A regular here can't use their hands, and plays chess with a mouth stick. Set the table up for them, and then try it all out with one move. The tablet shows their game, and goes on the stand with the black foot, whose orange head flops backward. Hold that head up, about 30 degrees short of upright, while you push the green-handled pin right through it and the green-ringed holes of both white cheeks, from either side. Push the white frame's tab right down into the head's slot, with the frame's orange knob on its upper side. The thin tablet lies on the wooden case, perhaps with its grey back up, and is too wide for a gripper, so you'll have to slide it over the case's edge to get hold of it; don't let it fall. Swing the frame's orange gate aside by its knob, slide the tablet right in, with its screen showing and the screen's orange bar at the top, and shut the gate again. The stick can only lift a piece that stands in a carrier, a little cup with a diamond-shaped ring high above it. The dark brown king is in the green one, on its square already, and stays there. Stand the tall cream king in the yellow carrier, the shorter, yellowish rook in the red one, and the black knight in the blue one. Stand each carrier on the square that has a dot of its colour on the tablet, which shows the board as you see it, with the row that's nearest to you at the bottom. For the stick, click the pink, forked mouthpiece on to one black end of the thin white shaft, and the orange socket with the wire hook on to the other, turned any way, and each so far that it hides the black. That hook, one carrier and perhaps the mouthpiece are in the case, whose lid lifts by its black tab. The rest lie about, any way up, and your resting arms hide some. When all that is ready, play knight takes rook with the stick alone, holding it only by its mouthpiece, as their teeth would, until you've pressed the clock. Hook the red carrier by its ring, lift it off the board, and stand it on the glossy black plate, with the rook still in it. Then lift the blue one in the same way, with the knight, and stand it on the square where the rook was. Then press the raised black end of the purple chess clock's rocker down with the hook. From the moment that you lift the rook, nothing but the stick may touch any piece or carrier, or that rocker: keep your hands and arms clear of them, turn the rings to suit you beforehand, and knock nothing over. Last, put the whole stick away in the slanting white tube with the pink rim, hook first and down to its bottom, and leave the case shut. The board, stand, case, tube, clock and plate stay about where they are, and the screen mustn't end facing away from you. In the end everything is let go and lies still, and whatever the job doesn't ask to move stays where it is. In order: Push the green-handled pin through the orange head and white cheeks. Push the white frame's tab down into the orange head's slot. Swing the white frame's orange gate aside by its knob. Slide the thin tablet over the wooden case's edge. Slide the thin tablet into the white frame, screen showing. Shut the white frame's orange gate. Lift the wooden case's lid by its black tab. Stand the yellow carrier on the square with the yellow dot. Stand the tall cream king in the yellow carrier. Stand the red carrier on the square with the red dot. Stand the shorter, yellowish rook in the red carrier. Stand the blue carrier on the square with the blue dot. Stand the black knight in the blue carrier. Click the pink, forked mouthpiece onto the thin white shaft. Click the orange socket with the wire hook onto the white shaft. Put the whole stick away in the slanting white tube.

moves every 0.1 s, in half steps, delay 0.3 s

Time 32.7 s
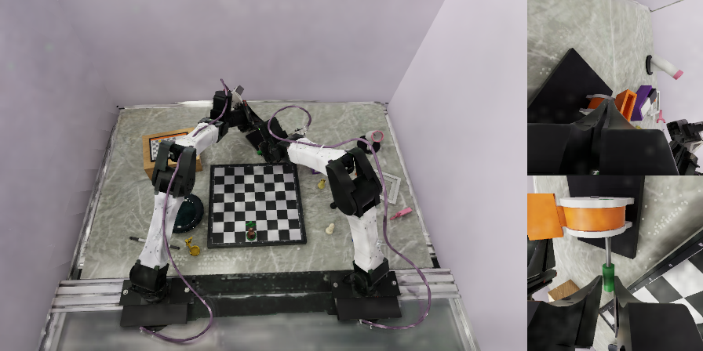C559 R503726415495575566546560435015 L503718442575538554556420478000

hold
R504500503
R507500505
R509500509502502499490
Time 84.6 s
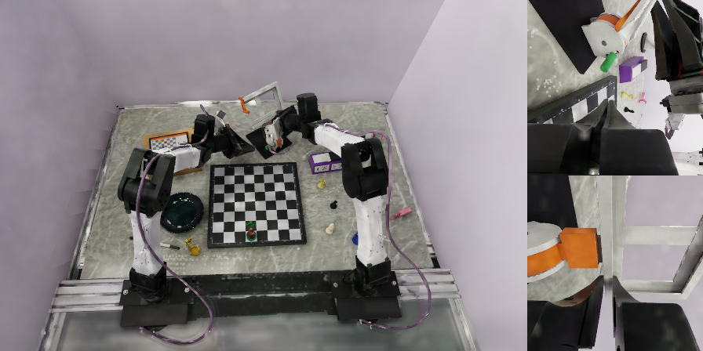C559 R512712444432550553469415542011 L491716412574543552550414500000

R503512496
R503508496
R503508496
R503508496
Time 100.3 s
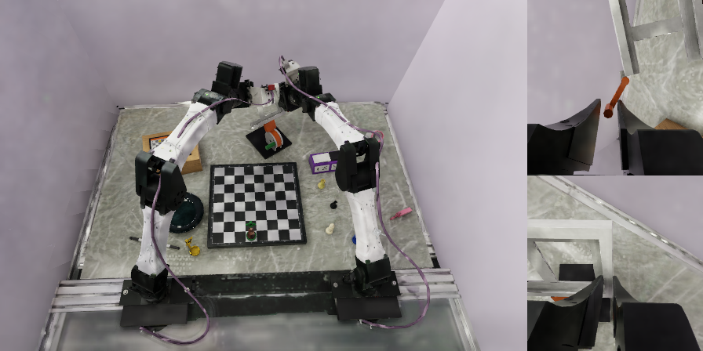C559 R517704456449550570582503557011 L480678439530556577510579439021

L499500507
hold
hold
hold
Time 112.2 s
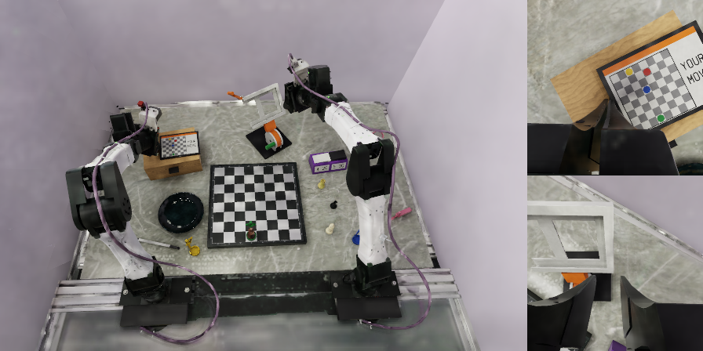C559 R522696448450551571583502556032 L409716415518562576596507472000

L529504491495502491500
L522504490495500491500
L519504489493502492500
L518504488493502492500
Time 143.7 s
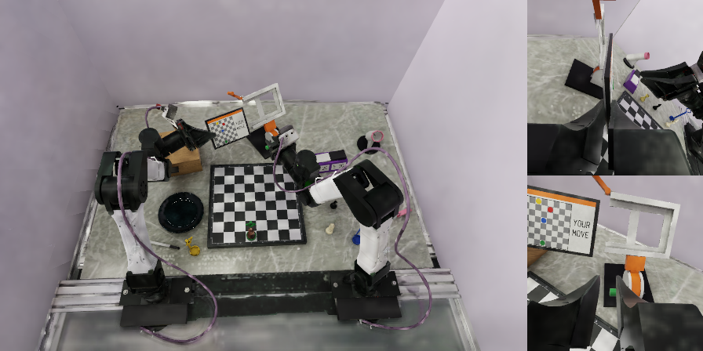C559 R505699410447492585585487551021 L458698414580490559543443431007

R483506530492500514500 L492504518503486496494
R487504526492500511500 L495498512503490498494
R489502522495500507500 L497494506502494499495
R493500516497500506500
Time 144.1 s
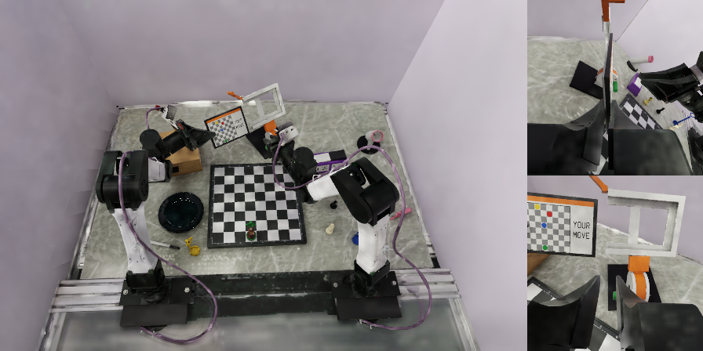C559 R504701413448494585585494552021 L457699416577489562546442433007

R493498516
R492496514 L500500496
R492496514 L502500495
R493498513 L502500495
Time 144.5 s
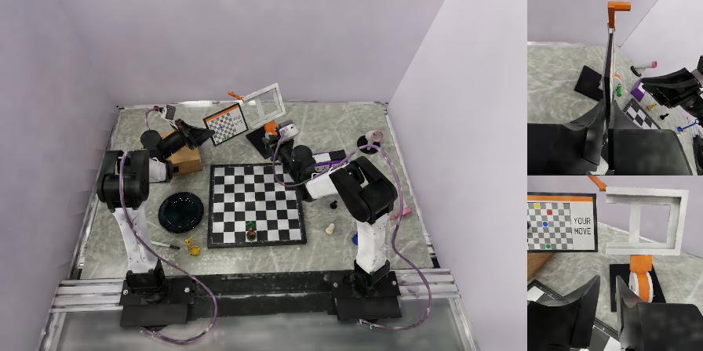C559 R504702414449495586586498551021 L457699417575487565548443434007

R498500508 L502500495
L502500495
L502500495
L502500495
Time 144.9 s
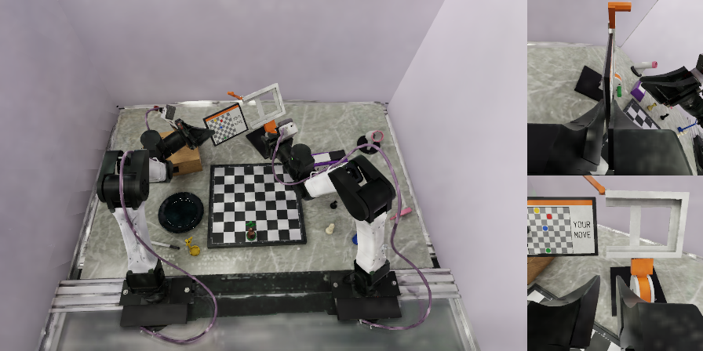C559 R503701415449494586586500551021 L457699417574487566549443434007

L502500495
L500500496
hold
L501496497
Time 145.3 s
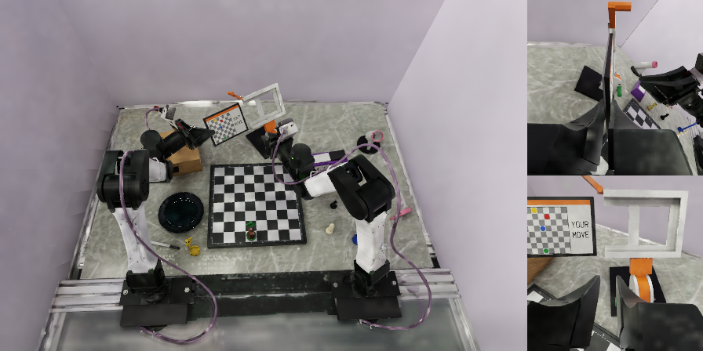C559 R503702416449494586586500551021 L457699417574488566549443434007

hold
L502494503
L504492507
L506492510501504502495
L508490514
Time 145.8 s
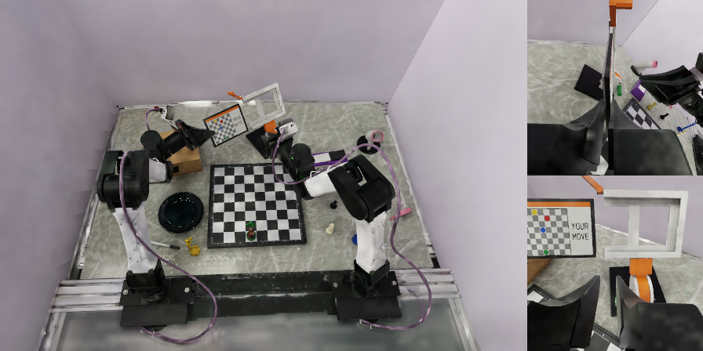C559 R503702416449494586586500551021 L457699417574488566549442434007

L508488514
L508484514
L506486510
L504488511
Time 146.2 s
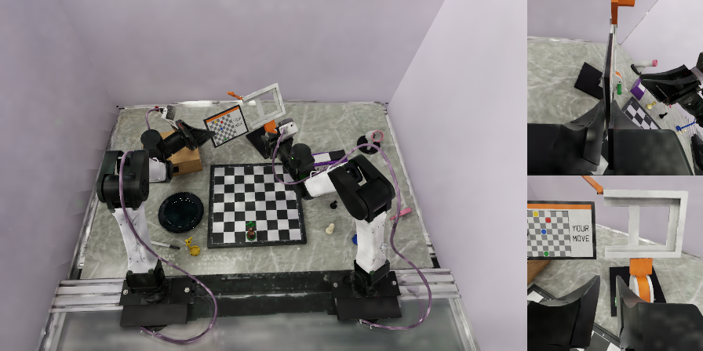C559 R503702416449494586586500551021 L457700417575490565548441435007

L501486511
L503486510
L503488510
L503496505
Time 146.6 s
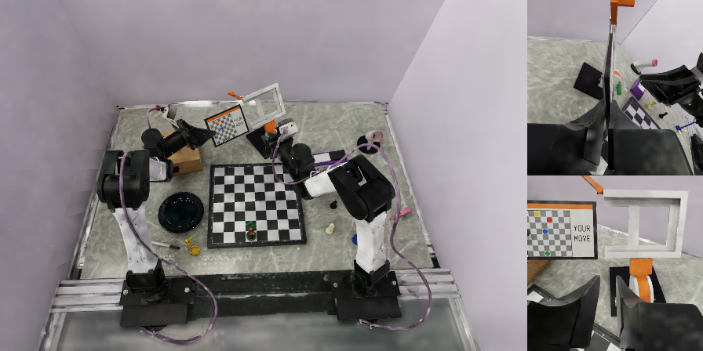C559 R503702416449494586586500551021 L457700417575490565548441435007

hold
L500504500
L498506501
L498506501
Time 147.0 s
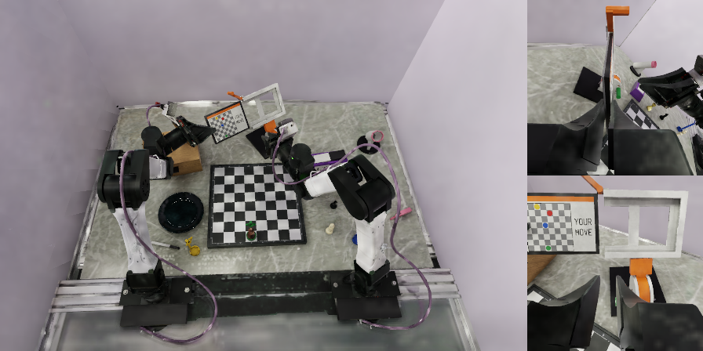C559 R503702416449494586586500551021 L458697419576488564548443433007

L498506501
L498506501
L498506501
L498506501
L498504501
L498504501
L505506504
L509506509
L509504509
L509502504
L505502502
L504504503
L502504503
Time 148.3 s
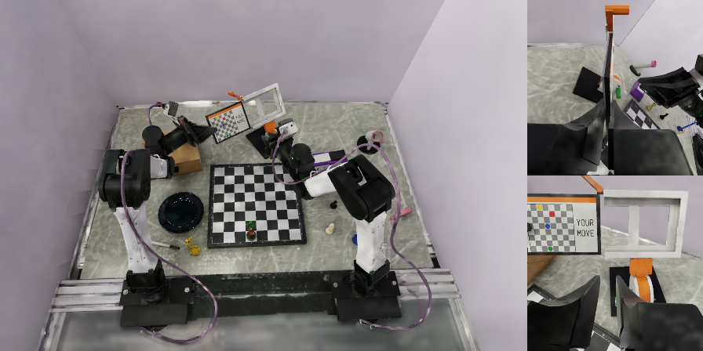C559 R503702416449494586586500551021 L459698419576488564547444432007

L502504503
L501504502
L501504502
hold
hold
L497502504
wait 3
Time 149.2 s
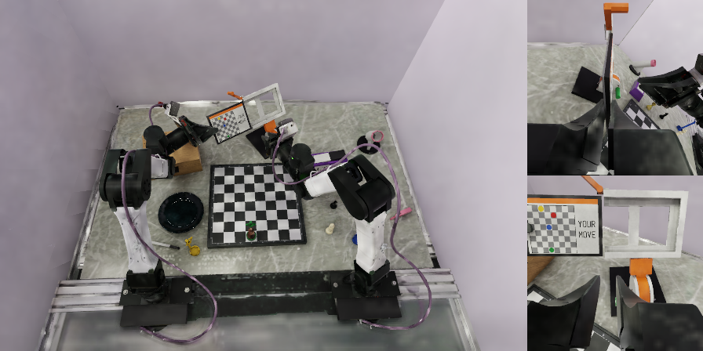C559 R503702416449494586586500551021 L459698419577488563547443432007

hold
hold
L505498504
L508498507
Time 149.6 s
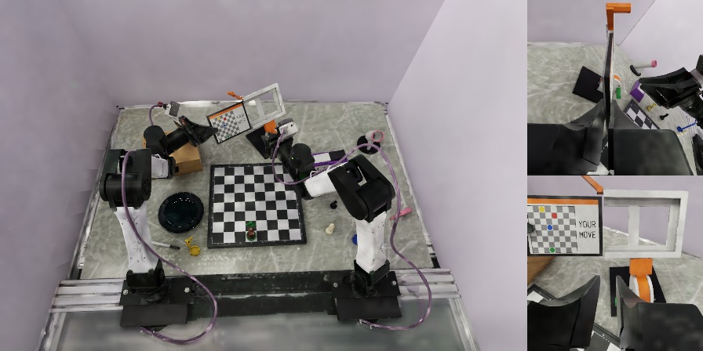C559 R503702416449494586586500551021 L459698419576489564548443433007

L510500506
L509500504
L504502500
hold
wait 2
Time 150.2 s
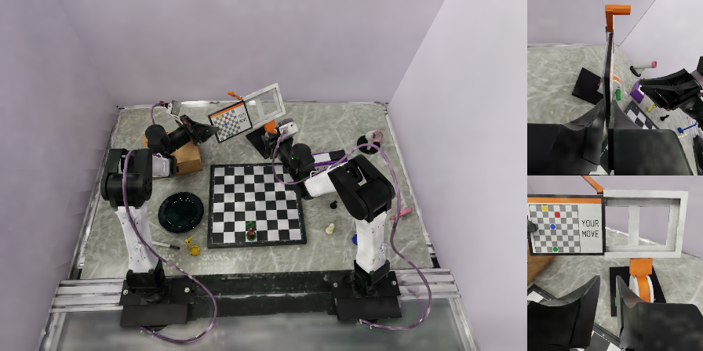C559 R503702416449494586586500551021 L460698420576488564548443433007

L504500503
L506502506499498498495
L506500506
L505502504
L503498501
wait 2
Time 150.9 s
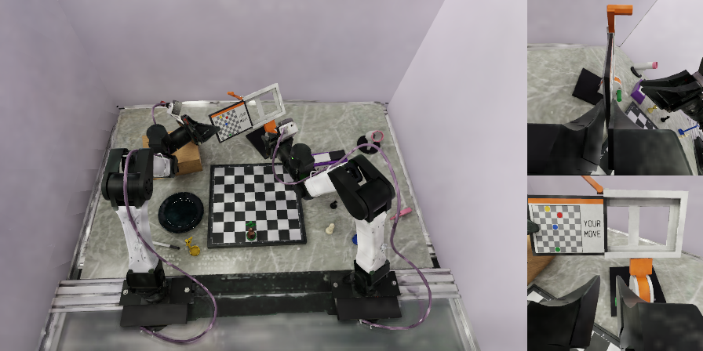C559 R503702416449494586586500551021 L461698421576488564548443433007

R513514507490498490517
R528528514479496482517
R541542521468494475520
R548544521462492469509
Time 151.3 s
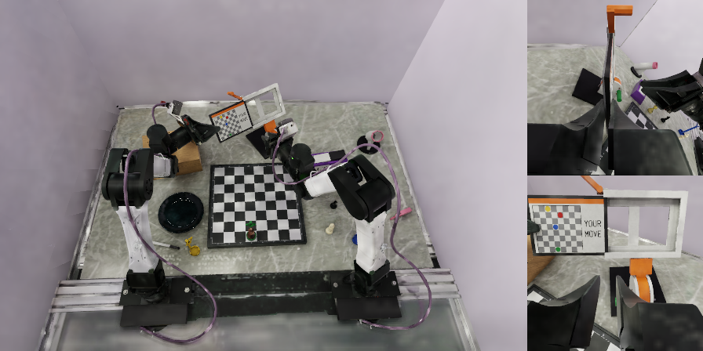C559 R503702416449494586586500551023 L461698421576488564548443433007

R542536513463490470515
R532528505465486474510
R526526497468486479507
R516522491475488484500
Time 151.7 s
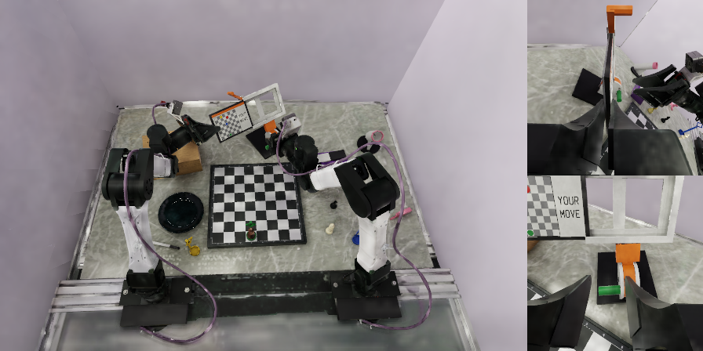C559 R510709421450511586586499551046 L461698421575488565548443433007

R511516487479490487500
R510508490484492488500
R513502495485492490500
R514498497488492491500
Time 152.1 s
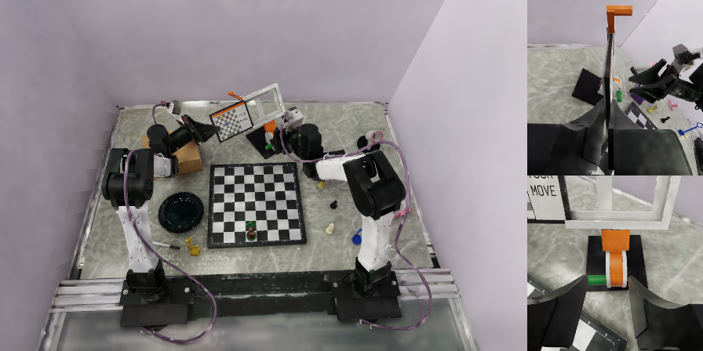C559 R514714423448528581584499554054 L461698421575488565548443434007

R517500497486494492500
R514504497486494492500
R510504494487494493500
R507502492492494493500
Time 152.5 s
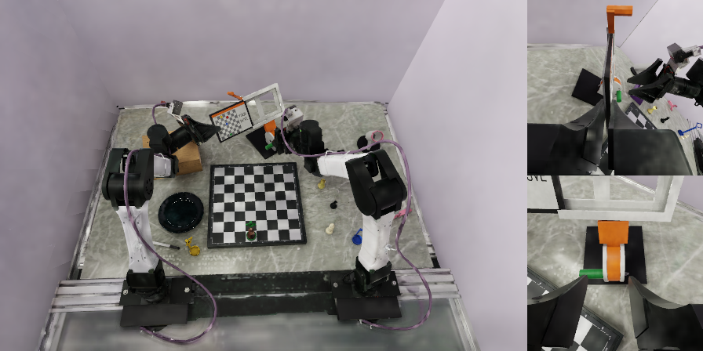C559 R516716423448535578583500556054 L461698421575488565548442434007

R504504491493494495500
R501502490495496496500
R500498491
R501496493
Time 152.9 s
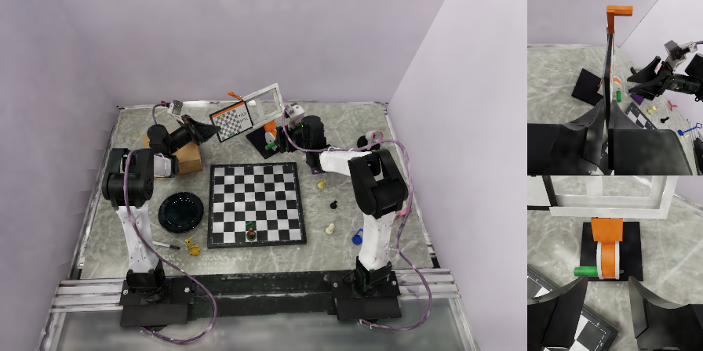C559 R517716424448540575582501557054 L461698421575488565548442434007

R502496495
R500494496
R500492496
R499490498
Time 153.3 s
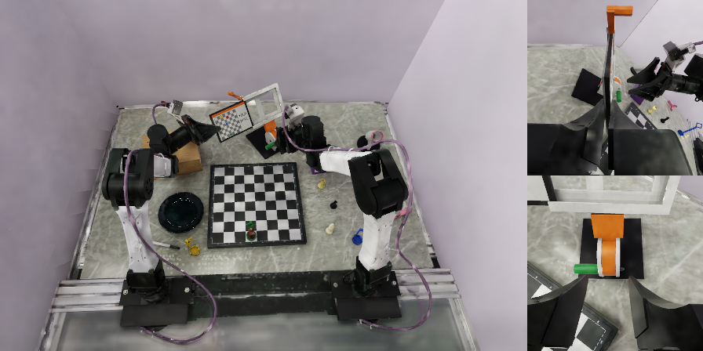C559 R518717423448541574582501557054 L461698421575488565548442434007

R500488500
R498486501
R498486501
R499486503
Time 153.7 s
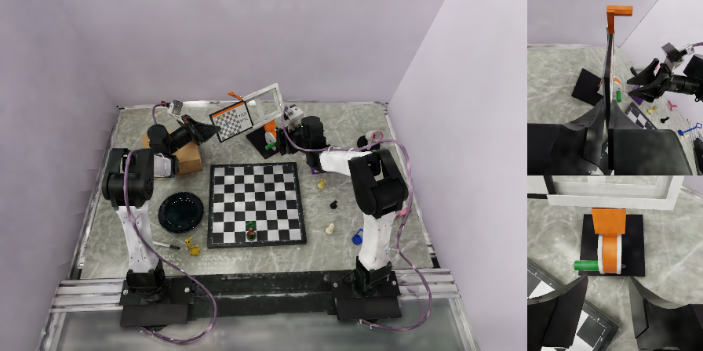C559 R518718423447543573581501558054 L461698421575488565548442434007

R501490502
R501496502
hold
hold
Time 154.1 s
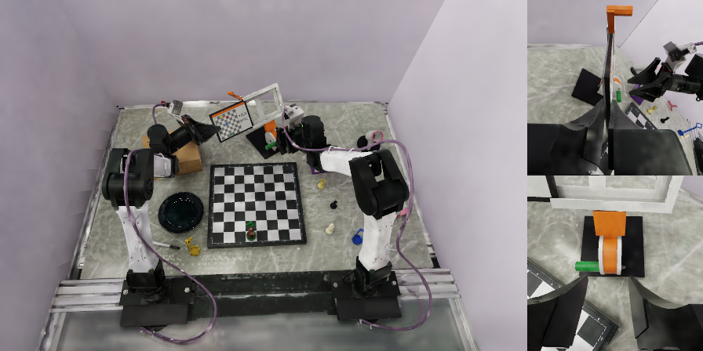C559 R518717423447542574581500558054 L461698421575488565548442434007

hold
R489508513
R479512523
R474516531500498500500
R475536530
R481562515489500497500
R483570507486500496500
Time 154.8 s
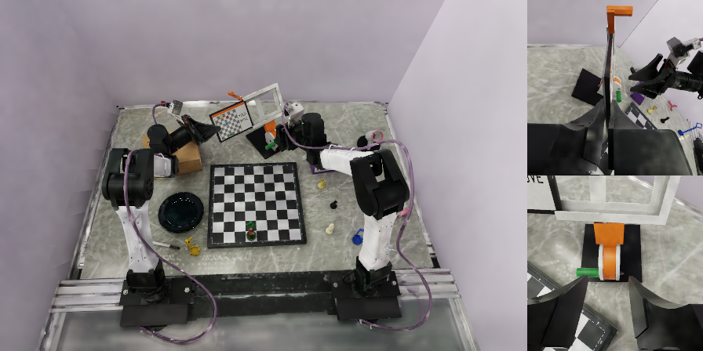C559 R516712425447539575581499558054 L461698421575488565548442434007

R484564504488500495500
R482556508489500497500
R480554509491500496500
R482560508489500497500
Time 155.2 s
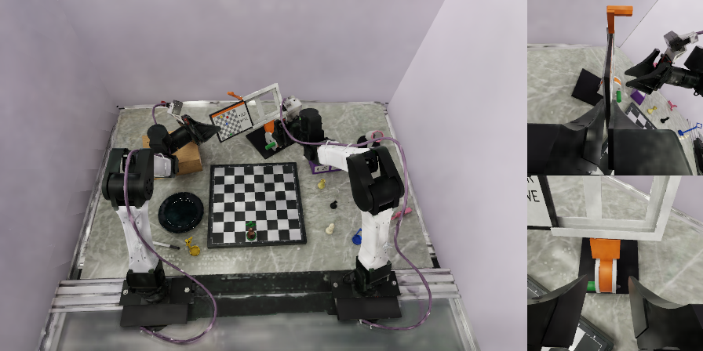C559 R515713429446538576581499558054 L461698421575488565548442434007

R484562504488500495500
R488560500488500495500
R491558496488500495500
R492554493489500497500
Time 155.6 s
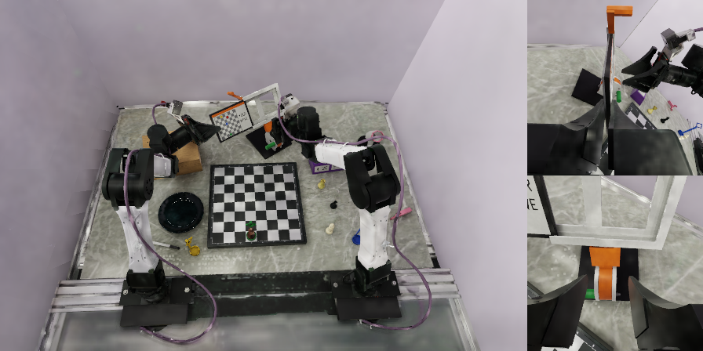C559 R513713432446537576581499559054 L461698421575488565548442434007

R492554493489500497500
R492554493489500497500
R492554493489500497500
R492550493491500496460
R494532494494502497460
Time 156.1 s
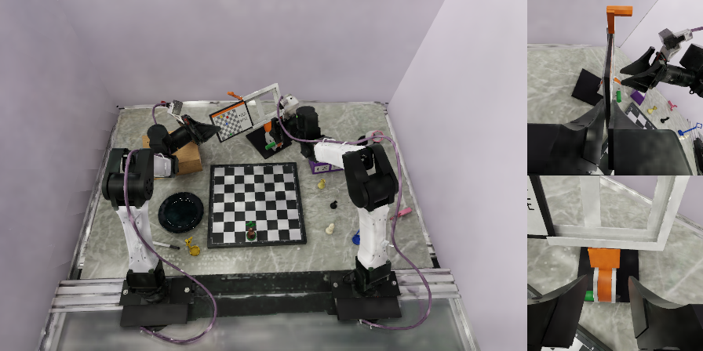C559 R513714432446537575581499559054 L461698421575488565548443434007

R498508497497502499460
R502502499499502498468
R502502499499502498468
R502502499499502498468
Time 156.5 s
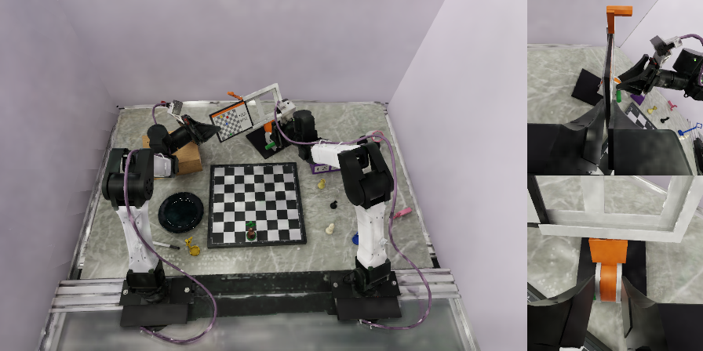C559 R511720431445541573580501560033 L461698421575488565548443434007

hold
hold
hold
hold
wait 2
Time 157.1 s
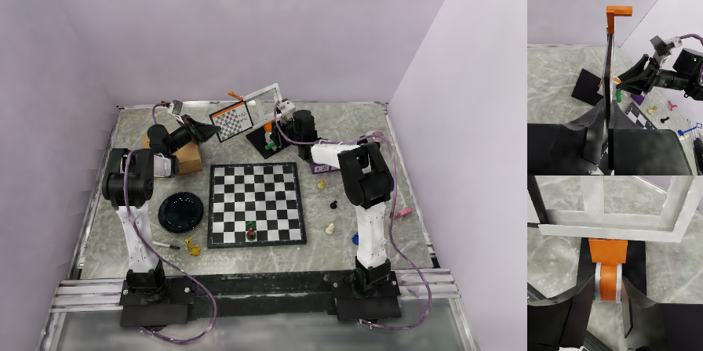C559 R511720431446541573580500559033 L461698421575488565548443434007

hold
L507502505
L514502508
L521502513
L529502518
L537500525
L543502529502500499495
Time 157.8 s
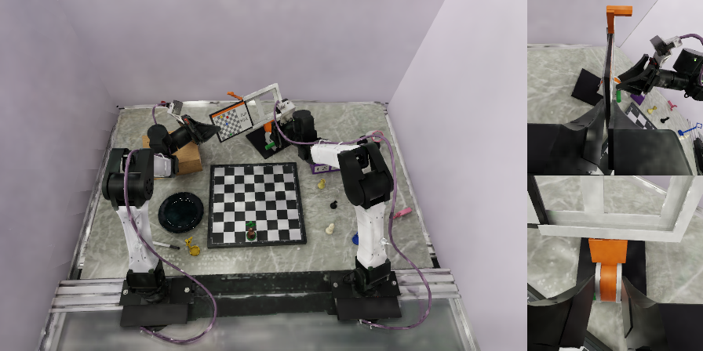C559 R511720431446541573581500559033 L462698421575488565548442434007

L547504531
L550504532500498500495
L552504533
L556502535
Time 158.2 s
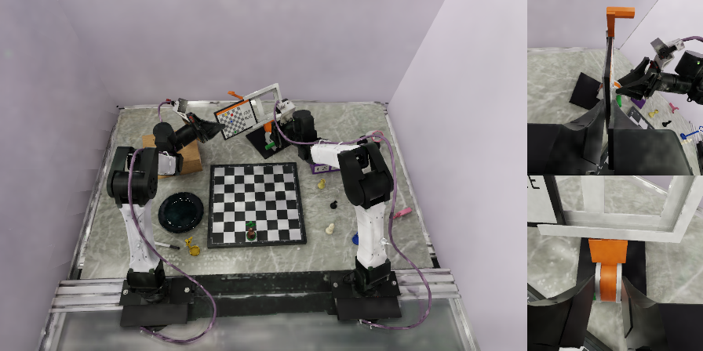C559 R511720431446541573581500559033 L466698424575487564548444433007

L561502539
L564502542500498500494
L564502542
L558502539
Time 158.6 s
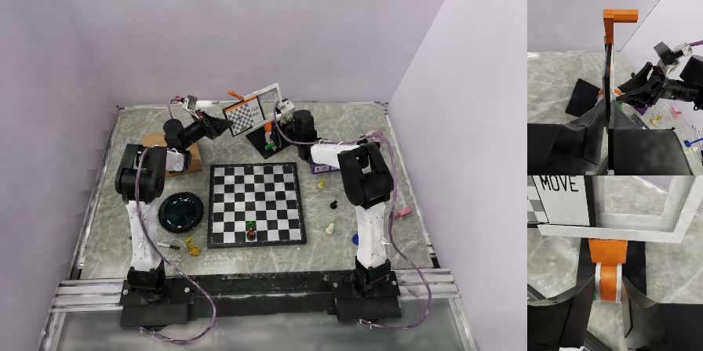C559 R511720431446541574581500559033 L473699428575486564548444432007

L547500531
L537500525
L532500521
L530500520
